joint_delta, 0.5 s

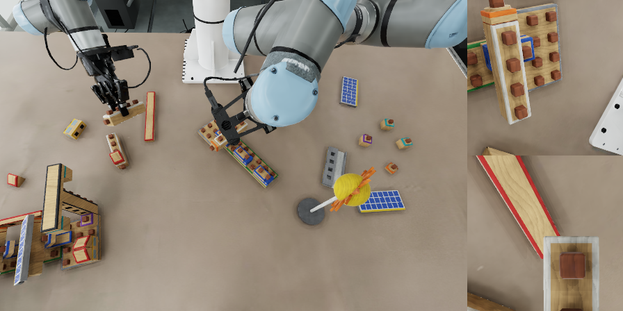R joints 16 -96 123 -56 69 -76, 377 -284 145, 58 20 -79, 32 83 45, 32. L joints -47 -151 -80 -36 -144 36, 446 101 246, -59 3 -81, -72 -47 51, 31. Camera 800 5 697, -43 7 -90, 6 100 5

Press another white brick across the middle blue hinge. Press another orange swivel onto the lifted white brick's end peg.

R447718421508423204468 L512353697594464609469
